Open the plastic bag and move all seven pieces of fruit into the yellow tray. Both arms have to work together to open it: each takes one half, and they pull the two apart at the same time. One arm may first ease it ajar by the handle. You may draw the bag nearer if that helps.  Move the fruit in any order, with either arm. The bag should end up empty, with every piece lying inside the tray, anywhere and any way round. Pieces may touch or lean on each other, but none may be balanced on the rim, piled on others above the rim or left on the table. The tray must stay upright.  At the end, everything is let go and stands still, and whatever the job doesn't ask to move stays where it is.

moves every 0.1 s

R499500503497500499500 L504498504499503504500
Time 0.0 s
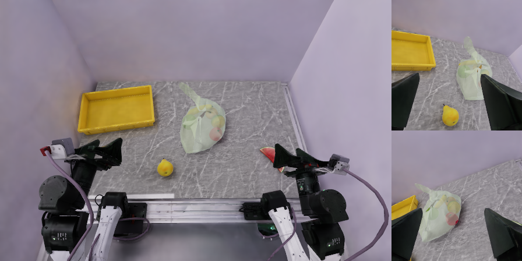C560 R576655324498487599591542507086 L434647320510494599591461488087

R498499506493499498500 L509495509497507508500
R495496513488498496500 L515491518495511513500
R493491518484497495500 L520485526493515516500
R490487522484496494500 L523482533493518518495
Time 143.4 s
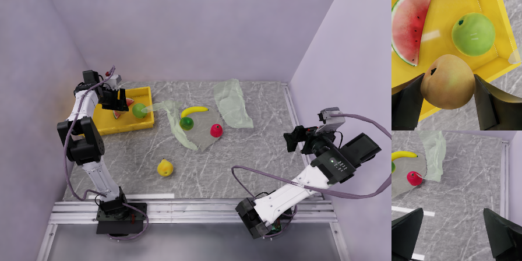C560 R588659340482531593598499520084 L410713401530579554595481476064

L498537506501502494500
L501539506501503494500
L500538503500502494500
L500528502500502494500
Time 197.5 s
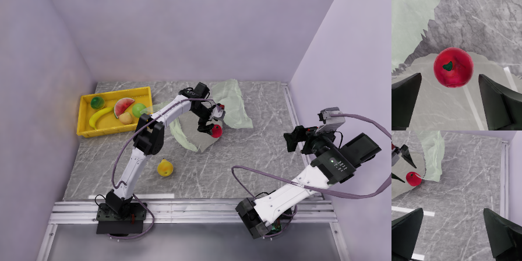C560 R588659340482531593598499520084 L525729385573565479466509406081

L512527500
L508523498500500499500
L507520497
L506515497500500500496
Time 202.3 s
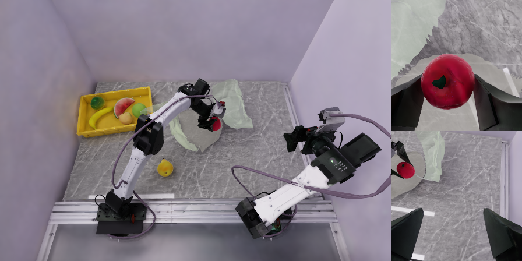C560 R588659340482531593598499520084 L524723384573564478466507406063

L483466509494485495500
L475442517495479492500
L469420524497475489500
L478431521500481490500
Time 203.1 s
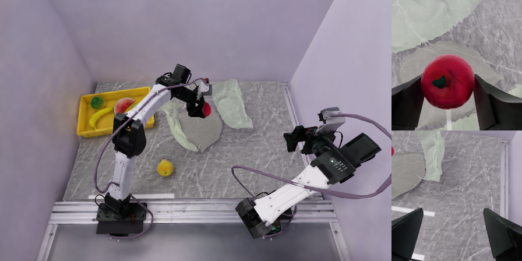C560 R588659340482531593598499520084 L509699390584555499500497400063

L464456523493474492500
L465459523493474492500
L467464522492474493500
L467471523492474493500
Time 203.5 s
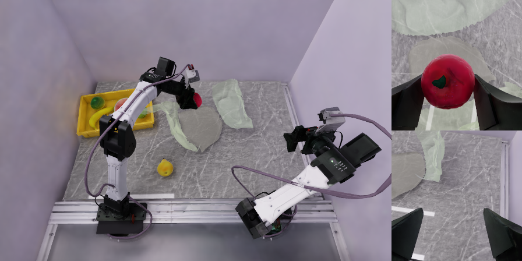C560 R588659340482531593598499520084 L499689394586550513522487403063

L466477524491474494500
L464483525491473495500
L463482526492472496500
L463484526492472496500
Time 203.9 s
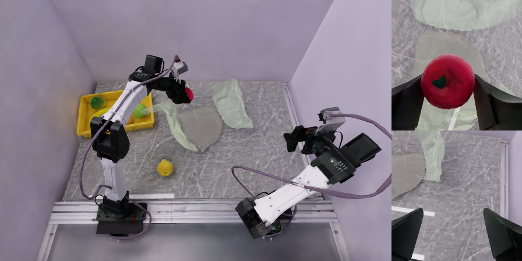C560 R588659340482531593598499520084 L489686398584548525541473413063

L462485526492472496500
L462486527492472496500
L461488527491472497500
L461490526491472497500
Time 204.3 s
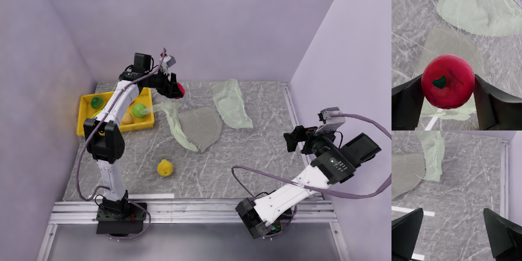C560 R588659340482531593598499520084 L480684403579548537558462428063

L460491526491472497500
L460491525491471497500
L459491525492471498500
L459492525492471498500
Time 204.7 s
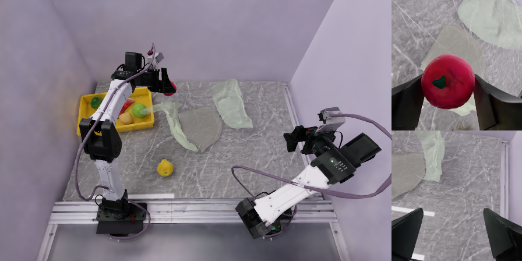C560 R588659340482531593598499520084 L470684407571552547570451448063

L459493524492471498500
L458495524491471498500
L457496524491471498500
L457498525490471499500
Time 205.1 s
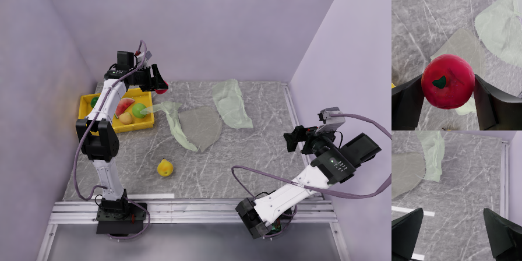C560 R588659340482531593598499520084 L460685411561556556578444471063

L457501526490471499500
L458508527489472499500
L458519527487472499500
L457528527485472499500
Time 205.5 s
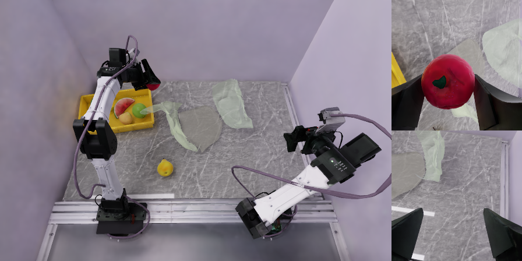C560 R588659340482531593598499520084 L451685415551560562580440493063

L457531526485471499500
L457532526485472500500
L457533526486472500500
L458537526487473501500
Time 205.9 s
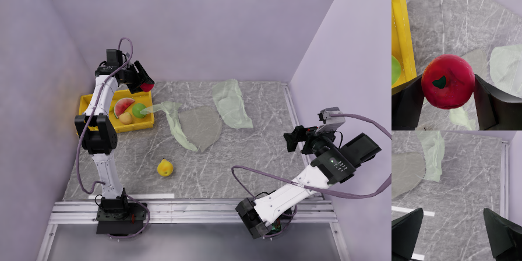C560 R588659340482531593598499520084 L442693420540568562576438519063

L459543523486474501500
L466537519489478502500
L467537519489479502500
L467537519489479502500
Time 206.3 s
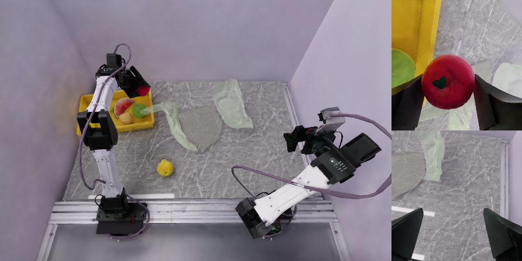C560 R588659340482531593598499520084 L436704423531576557570441539063

L469532518491481502500
L466538520491481503500
L466541519491481503500
L468537521493483503500
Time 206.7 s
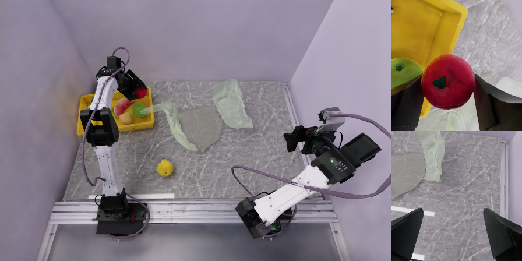C560 R588659340482531593598499520084 L430713427526580554564444553063

L473537519496486504500
L478534516498490504500
L481530515500492505500
L483528516502493505500
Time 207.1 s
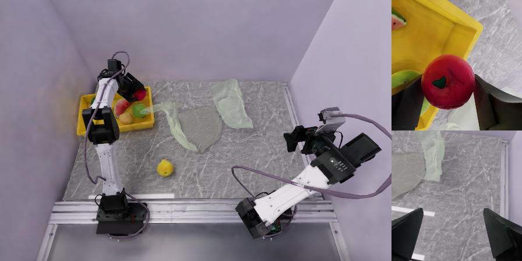C560 R588659340482531593598499520084 L428719429523582552561446558063

L484530512500494505500
L484531509499494505500
L485528507499494504500
L485527506499494505500
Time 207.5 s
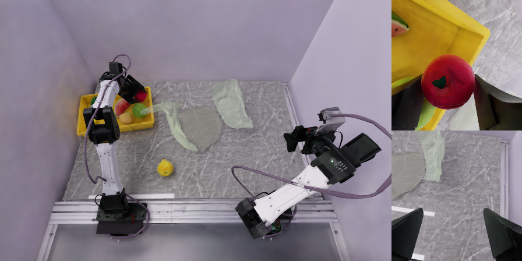C560 R588659340482531593598499520084 L428724430523582552560446559063

L485525506499494505500
L485523507499495505500
L485521507499495505500
L486520507499495505515
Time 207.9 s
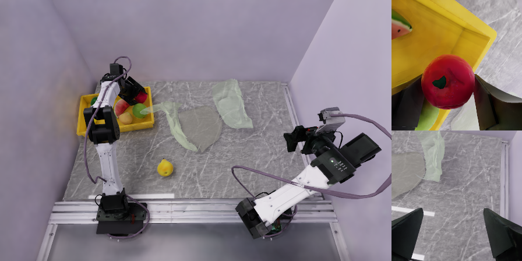C560 R588659340482531593598499520084 L428726429523583551560447559063

L486519507499495505515
L486517507500495505512
L486516507500495505500
L486516507500495505500
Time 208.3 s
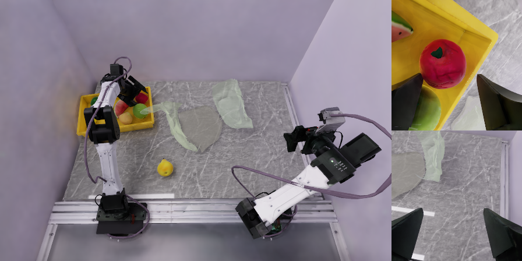C560 R588659340482531593598499520084 L427727430522583552560447560076

L487516505499495504500
L489513503499496503500
L493507501499497502500
L497500501
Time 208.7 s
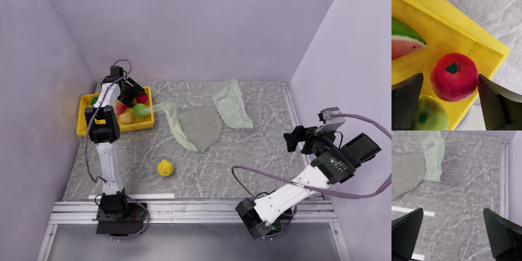C560 R588659340482531593598499520084 L424731431517584551560450563076

L500498500
L502497500
L502497500
L502497499
L502497499
L502498499
L502498499
L502498499
L502498499
L502498499
L502498500
L500491493
L499484486499501499500
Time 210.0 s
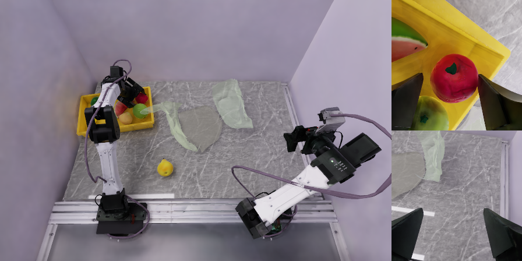C560 R588659340482531593598499520084 L424732431517585551559450563076

L496470476
L493453469499501499500
L489432464502502500500
L487420461504502501500
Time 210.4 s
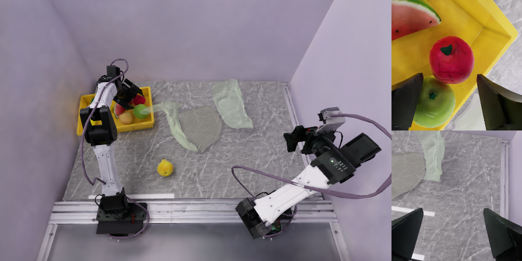C560 R588659340482531593598499520084 L422724422517586548559452566076

L494424453503504504500
L503435446501506505500
L512454444499507506500
L515469447497507507500
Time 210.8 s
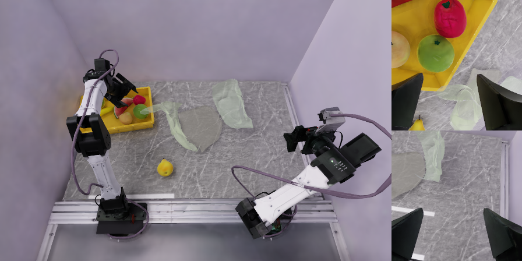C560 R588659340482531593598499520084 L422704409515585550562452563076

L515477451497507508500
L519481454497507508506
L519482454498507509506
L519481454499507509505
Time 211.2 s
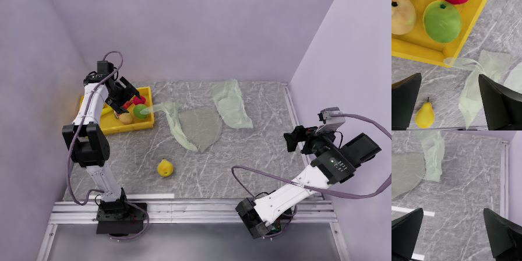C560 R588659340482531593598499520084 L428699395513588546568458560081

L519482455500507509500
L519484455500507509500
L519489455499506509500
L519494455498506510500
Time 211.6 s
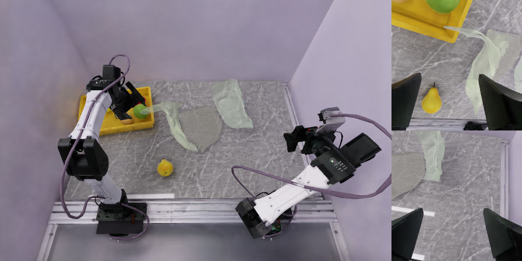C560 R588659340482531593598499520084 L436694383511588545575462555082

L519498456498506510500
L518501457499505509500
L517505457499504509505
L517508458499503508505
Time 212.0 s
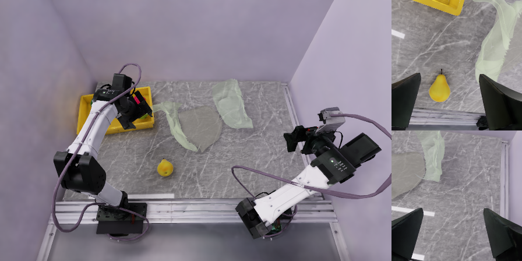C560 R588659340482531593598499520084 L444694369508590543582469549084

L517509460500502508500
L517513462500502508500
L516517464500501507500
L516519466500501507500
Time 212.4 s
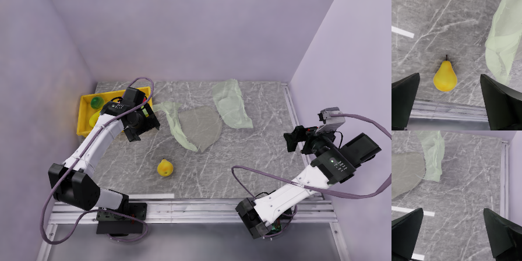C560 R588659340482531593598499520084 L452699356506591541587475543086

L515521468501500507500
L516522471501500506500
L516522472502500506500
L509515484503498504500
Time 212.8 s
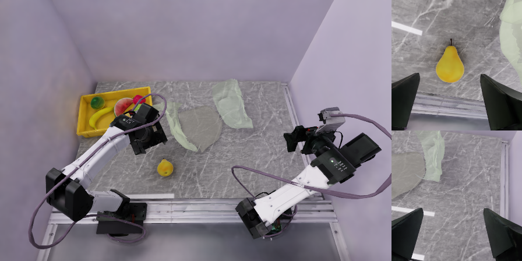C560 R588659340482531593598499520084 L458706344503592538590481539086

L509515485503499504500
L510517483503499504500
L512520479503500505500
L515522475502501505500
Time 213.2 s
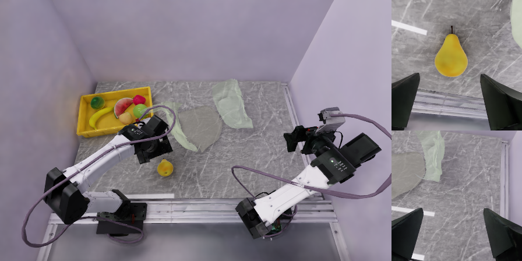C560 R588659340482531593598499520084 L463712336501593537592485535086

L512519480502500504500
L509516484503499504500
L507513488503499504500
L504509494503498503500
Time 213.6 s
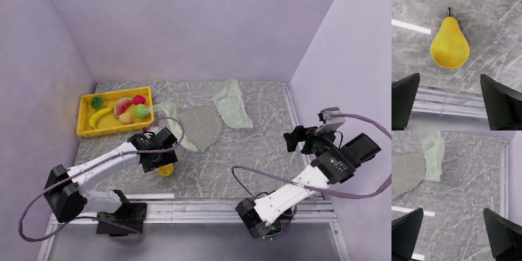C560 R588659340482531593598499520084 L467717330500593537594488532086

L502508496503498503500
L500509496502499503500
L500509495501500504500
L500509494501501504500
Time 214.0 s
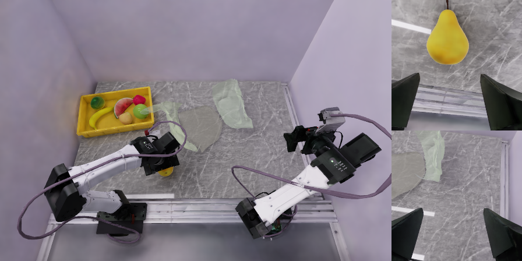C560 R588659340482531593598499520084 L469718327500593537594488531086

L500508496501501504500
L499510495501501505500
L499510496501501505500
L498509497501500505500
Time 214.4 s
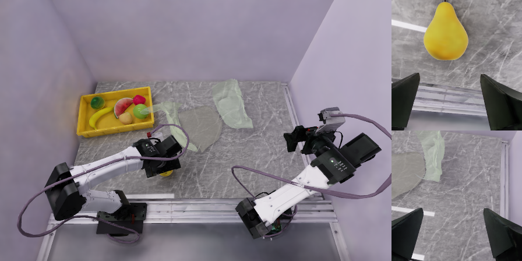C560 R588659340482531593598499520084 L470719325500593536595489529086

L496507500501500504500
L495506502502499504500
L495505503502499504500
L495505503502499504500
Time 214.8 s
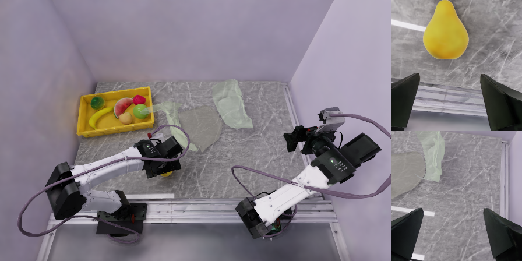C560 R588659340482531593598499520084 L470720325499593536595490529086

L495504503502499504500
L496504502501499503500
L497503501
L499501500
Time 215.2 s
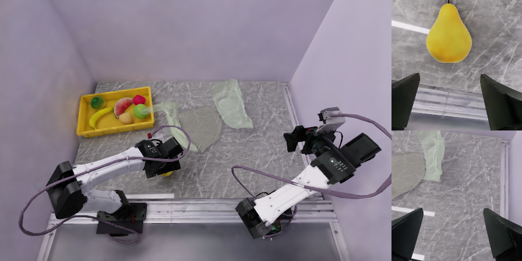C560 R588659340482531593598499520084 L469721325497593537595492529086

L499500500
hold
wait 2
L503509508501501498500
L507518515503502496500
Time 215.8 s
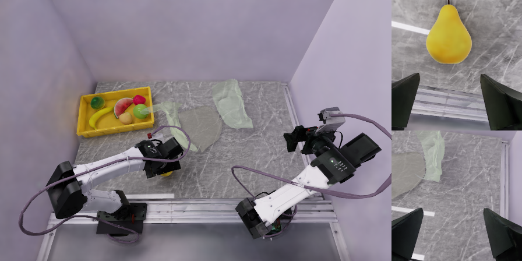C560 R588659340482531593598499520084 L469722326497593538595491529086

L506530520503502497500
L504536523502502497500
L504532521502502498500
L504527517501502497500
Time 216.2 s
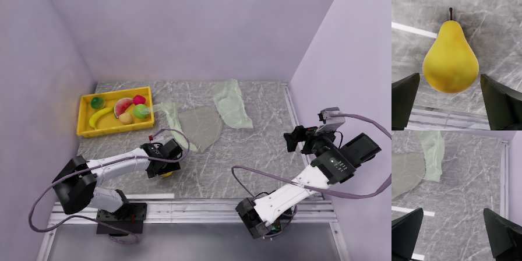C560 R588659340482531593598499520084 L467734330495592538595493530086

L504520512500502497500
L501518509499502498500
L501512506
L503506503499502498500
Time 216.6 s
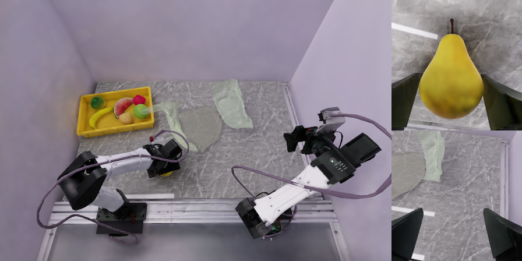C560 R588659340482531593598499520084 L467739332494592538595494531086

L505501502499502498500
L504499501499502498500
L504499500499502498500
L504499500499502498494
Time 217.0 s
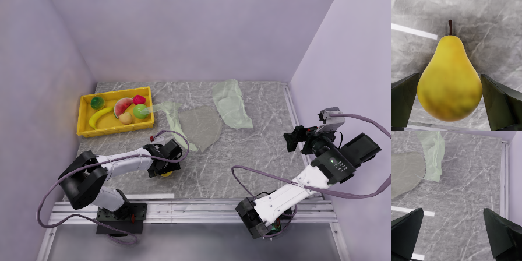C560 R588659340482531593598499520084 L467740332494592538595493530086

L503499500499502498494
L502499501499501498488
L501499501499501499488
L501499501500500499488
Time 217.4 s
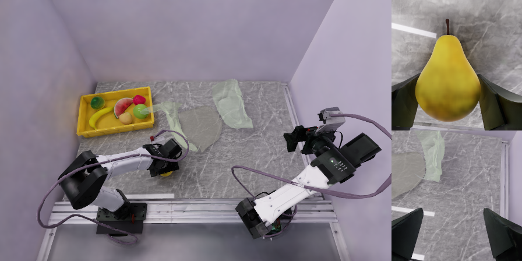C560 R588659340482531593598499520084 L467740332496593537595492529072

L501499500500500500488
L501499500500500500488
L501499500501500500488
L501499501501500500488
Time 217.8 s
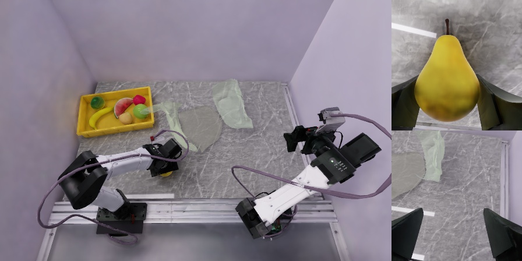C560 R588659340482531593598499520084 L467740332496593537595492529067

L501499500500500500488
L501499501500500500494
L501499501501500500494
L497492497499500501494
